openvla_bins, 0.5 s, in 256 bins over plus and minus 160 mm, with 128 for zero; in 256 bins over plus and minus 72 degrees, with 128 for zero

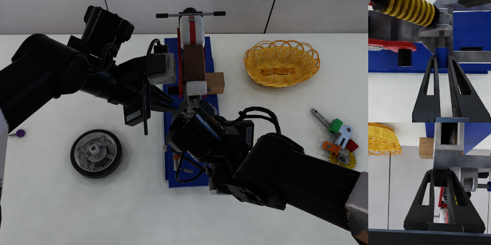R 57 -3 614, -4 -37 93, -100 4 -2, 16. L -30 -34 615, 69 24 68, 6 92 -39, 14. Camera 684, 0 -45 -89

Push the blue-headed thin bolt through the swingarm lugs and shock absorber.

128 128 128 128 128 128 0 135 128 129 128 128 128 24
